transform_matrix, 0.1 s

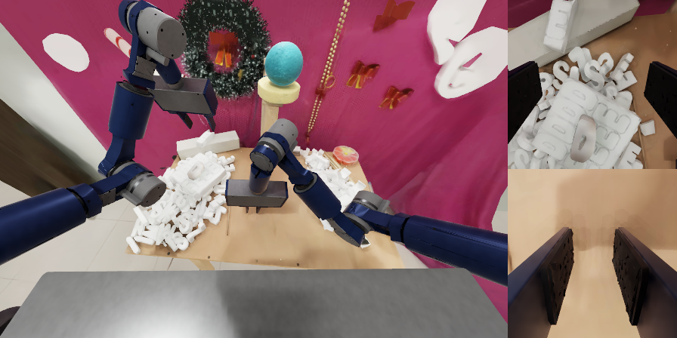R 398 5 32, 20 7 -98, 0 -100 -8, 26. L 608 172 215, 37 -6 -93, -17 -98 0, 74. Base. Head 0 49. Camera 120 2 550, 66 -1 -75, -1 -100 0
right matrix: 0.980 0.001 0.200 0.398 -0.014 -0.997 0.075 0.005 0.200 -0.076 -0.977 0.032; gripper: 0.026
left matrix: 0.913 -0.174 0.368 0.608 -0.163 -0.985 -0.062 0.172 0.373 -0.003 -0.928 0.215; gripper: 0.074
base: 0.000 0.000 0.000
head: 0.000 0.848

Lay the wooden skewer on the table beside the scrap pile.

right matrix: 0.957 0.001 0.291 0.381 -0.007 -1.000 0.027 0.046 0.291 -0.027 -0.956 0.034; gripper: 0.025
